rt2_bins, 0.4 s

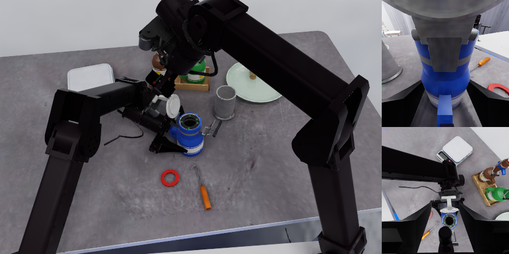R 377 33 240, 27 45 -85, 84 -54 -2, 59. L 356 -24 34, -45 -84 -30, -88 47 0, 74. Camera -117 14 717, 60 -6 -80, -10 -100 0

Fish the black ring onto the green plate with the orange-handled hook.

0 74 105 131 131 123 67 80 128 128 128 128 128 128 161
